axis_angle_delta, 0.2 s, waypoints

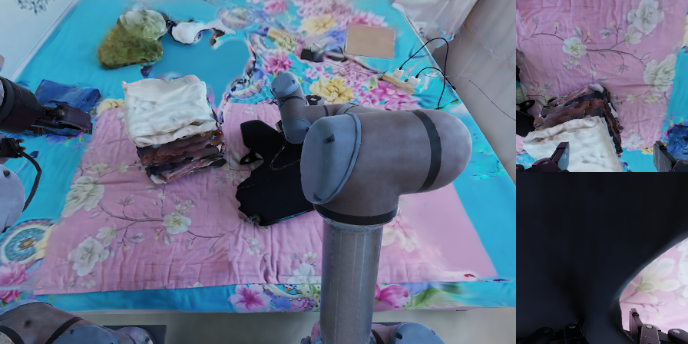R 672 -225 67, 14 -45 -88, 96 29 0, 47. L 375 362 429, 48 -1 -88, 1 100 -1, 88. Camera -5 -3 828, 57 -2 -82, -1 -100 1

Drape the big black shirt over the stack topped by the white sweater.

right position: 0.0 0.0 0.0; rotation: -0.76 -0.47 0.44 0.7; gripper: 0.0
